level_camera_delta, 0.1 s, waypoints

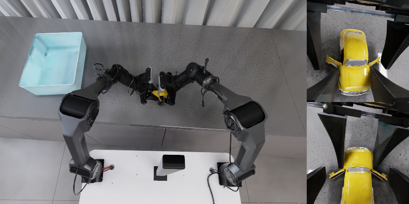R 38 731 375, -57 82 -3, -5 0 100, 94. L 8 728 377, 75 65 -12, 1 -18 -98, 43. Camera 751, 0 91 42, 100 0 0

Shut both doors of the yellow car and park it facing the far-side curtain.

R510499501500501501476 L500500500500501501491
